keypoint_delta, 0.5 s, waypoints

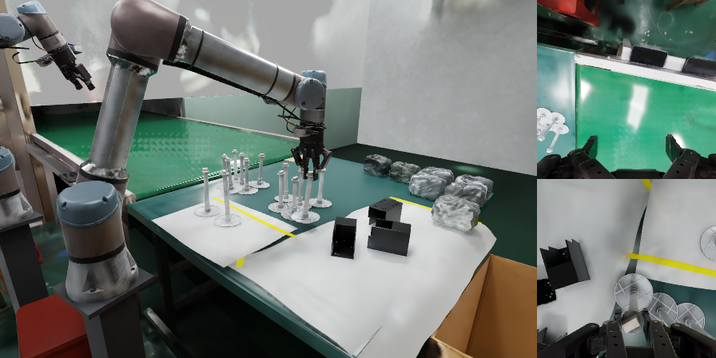R 136 320 972, 1 100 -3, -83 3 56, 29. L -731 66 1318, 25 88 39, -83 -1 56, 88. Camera 489, 0 32 95, 100 0 0

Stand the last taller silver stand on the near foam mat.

R347502442474500521521498489
